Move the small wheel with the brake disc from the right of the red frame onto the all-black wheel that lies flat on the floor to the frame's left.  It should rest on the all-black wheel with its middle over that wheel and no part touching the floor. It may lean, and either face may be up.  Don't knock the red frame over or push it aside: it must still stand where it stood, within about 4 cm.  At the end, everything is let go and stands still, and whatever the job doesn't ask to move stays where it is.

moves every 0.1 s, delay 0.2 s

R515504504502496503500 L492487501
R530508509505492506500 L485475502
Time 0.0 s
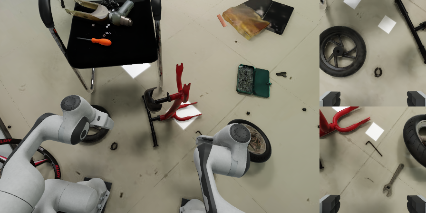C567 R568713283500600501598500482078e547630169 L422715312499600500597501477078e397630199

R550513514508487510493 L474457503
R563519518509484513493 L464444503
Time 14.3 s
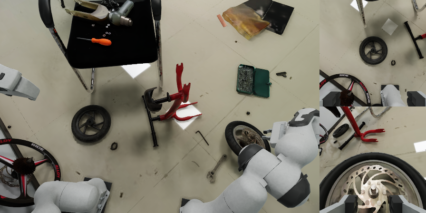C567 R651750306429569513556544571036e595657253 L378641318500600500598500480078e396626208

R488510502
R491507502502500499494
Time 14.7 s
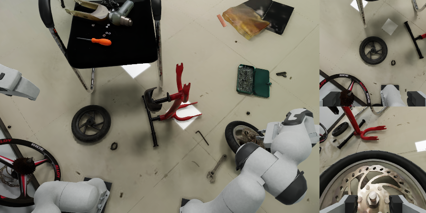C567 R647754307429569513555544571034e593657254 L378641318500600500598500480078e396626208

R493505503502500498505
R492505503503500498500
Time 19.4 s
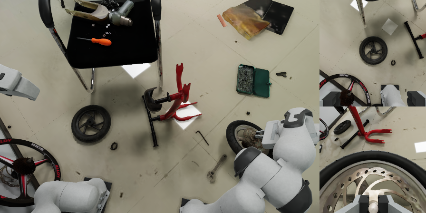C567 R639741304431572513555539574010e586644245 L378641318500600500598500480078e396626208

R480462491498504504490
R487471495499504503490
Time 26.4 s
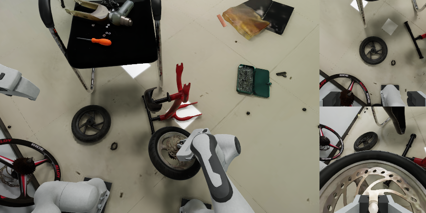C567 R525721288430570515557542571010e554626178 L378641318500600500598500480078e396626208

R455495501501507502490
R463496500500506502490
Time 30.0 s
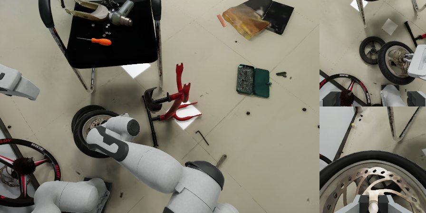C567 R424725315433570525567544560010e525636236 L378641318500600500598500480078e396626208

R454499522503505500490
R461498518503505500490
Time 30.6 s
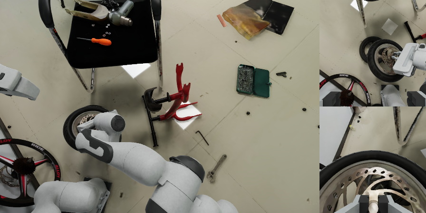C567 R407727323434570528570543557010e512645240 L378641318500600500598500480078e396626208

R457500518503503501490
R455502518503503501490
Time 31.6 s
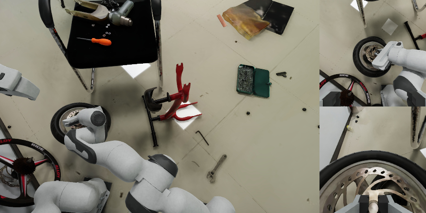C567 R385736331435571529572543554010e495665243 L378641318500600500598500480078e396626208

R491504503504502501490
R492502502504502501490
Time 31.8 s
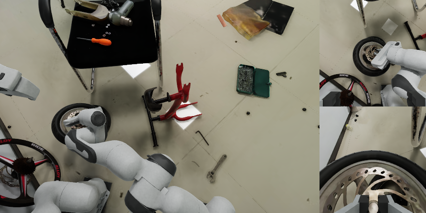C567 R385739332436571529572543554010e494668244 L378641318500600500598500480078e396626208

R492502502504502502490
R493503502504502502490e497509504
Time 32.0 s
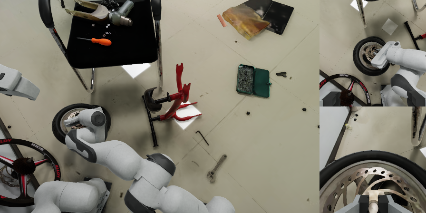C567 R384740332436571528572543554010e494669245 L378641318500600500598500480078e396626208

R493501502504502502490
R493501502504502502490
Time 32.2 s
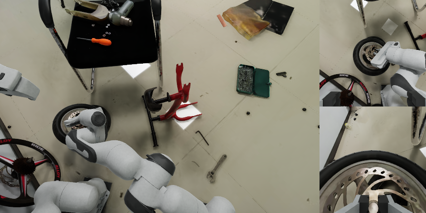C567 R384742332436571528572543554010e494670245 L378641318500600500598500480078e396626208

R493500502504502502490
R493498502505502502490
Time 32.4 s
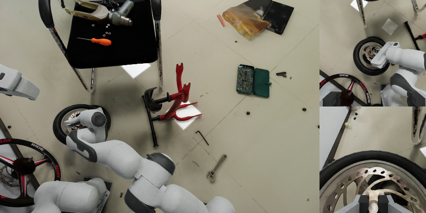C567 R384743332436572528572543554010e494670245 L378641318500600500598500480078e396626208

R493496502505502502490
R493495502505502502490
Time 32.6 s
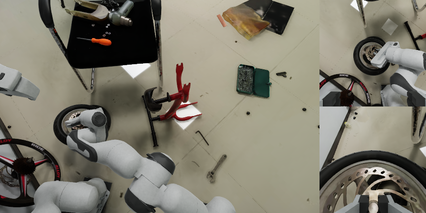C567 R384744332436572528572543554010e494671246 L378641318500600500598500480078e396626208

R493494502504502502490
R493494502504502502490
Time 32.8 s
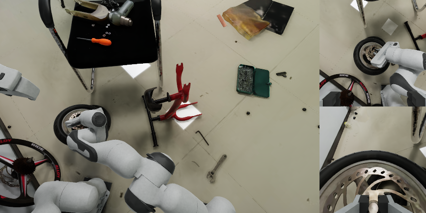C567 R384744332436572528572543554010e493671246 L378641318500600500598500480078e396626208

R493494501504502502490
R494496501504502502490
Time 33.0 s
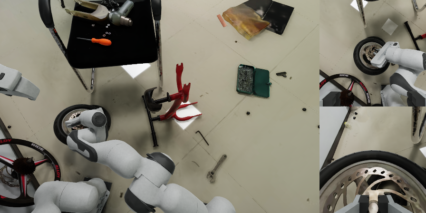C567 R384743332436571529572543555010e493671246 L378641318500600500598500480078e396626208

R495498500502502502490
R497500500
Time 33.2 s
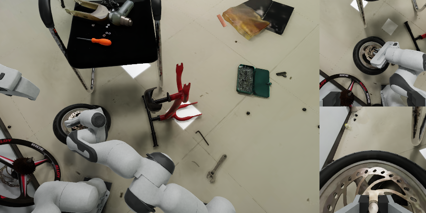C567 R383742333436570531572542555010e493671246 L378641318500600500598500480078e396626208

hold
hold
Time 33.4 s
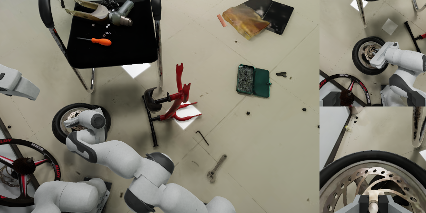C567 R383742333435569532572543554010e493672246 L378641318500600500598500480078e396626208

hold
hold
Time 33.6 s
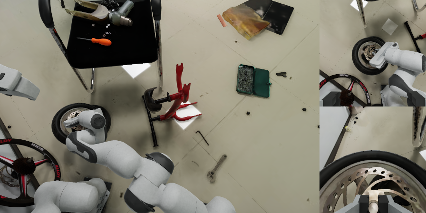C567 R382743333435569532572543554010e493672246 L378641318500600500598500480078e396626208

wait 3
R501502499
R501504499
R501505500
R501506500
R501505500500500500535
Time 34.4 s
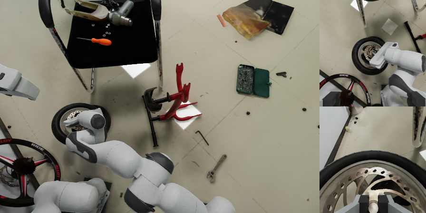C567 R382743333435569532572543554010e493672246 L378641318500600500598500480078e396626208

R501503500500500500535
R501503499500499499530
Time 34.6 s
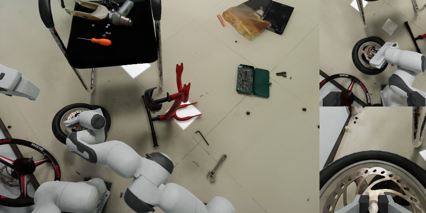C567 R382743333435569532573543554014e493672246 L378641318500600500598500480078e396626208

R504515495498498497508
R508527492497498495500
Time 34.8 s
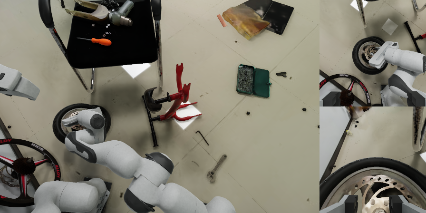C567 R381737334433566535572544554046e493672246 L378641318500600500598500480078e396626208

R509529492497498495500
R508524494498498496500
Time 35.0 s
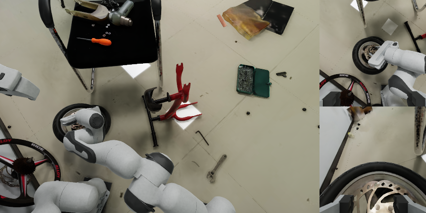C567 R380737334433566535571544554044e493672246 L378641318500600500598500480078e396626208

R505515496499499497500
R503505499
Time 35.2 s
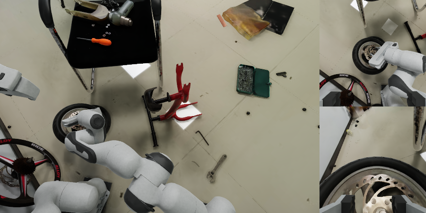C567 R382743333435568533572543554043e492673246 L378641318500600500598500480078e396626208

R510488496
R518476492
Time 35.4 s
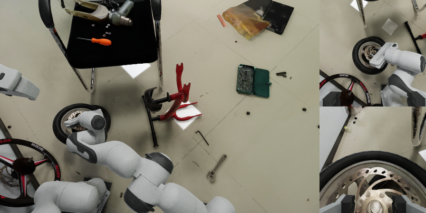C567 R383745332436569533573543553043e492673246 L378641318500600500598500480078e396626208

R527461487
R535449483
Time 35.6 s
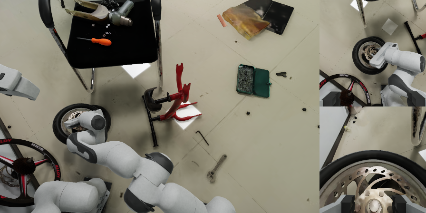C567 R383744332436569533573542554043e493671246 L378641318500600500598500480078e396626208

R535443482
R533442482
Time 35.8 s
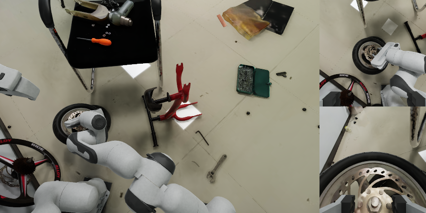C567 R386738331436569533573542555043e496666245 L378641318500600500598500480078e396626208

R528452483
R523463486
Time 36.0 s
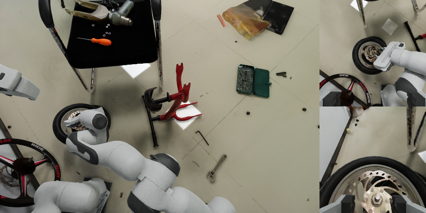C567 R389732330435569533572542555043e498661243 L378641318500600500598500480078e396626208

R518479491
R513491495
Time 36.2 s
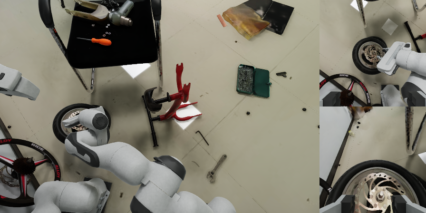C567 R392722327435568533572542556043e502653240 L378641318500600500598500480078e396626208

R508498497
R505500497
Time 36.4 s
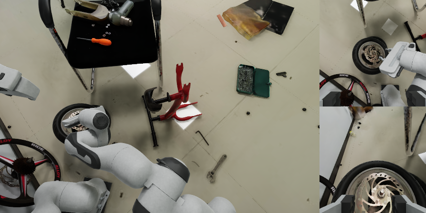C567 R394720327435569533572542556043e504651239 L378641318500600500598500480078e396626208

R504499498
R503497498
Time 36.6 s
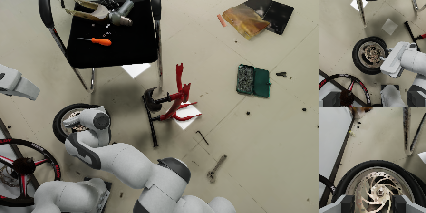C567 R395721326435569532572541556043e504651239 L378641318500600500598500480078e396626208

R502495498
R501495498
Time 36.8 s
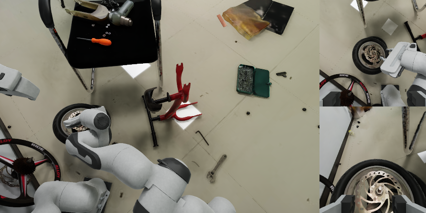C567 R395721326436569533573542555043e504650238 L378641318500600500598500480078e396626208

R501497499
hold
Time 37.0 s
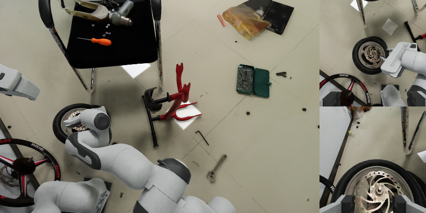C567 R395720326436569533573542554043e505650238 L378641318500600500598500480078e396626208

hold
hold
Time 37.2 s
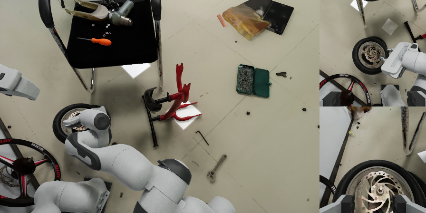C567 R395720326435569533573542554043e505650238 L378641318500600500598500480078e396626208

hold
hold
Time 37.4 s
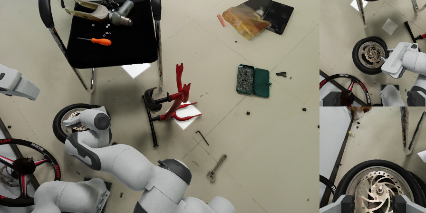C567 R396720326436569533573542554043e505649238 L378641318500600500598500480078e396626208

hold
hold
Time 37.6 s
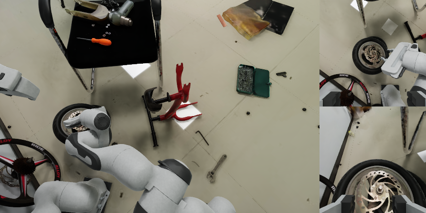C567 R396720326436569533573542554043e505649238 L378641318500600500598500480078e396626208

hold
hold
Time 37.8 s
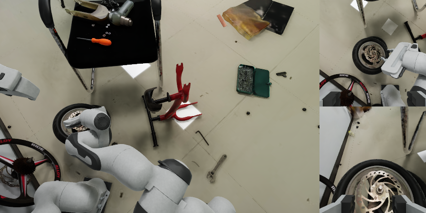C567 R396720326436569533573542554043e505649238 L378641318500600500598500480078e396626208

hold
hold
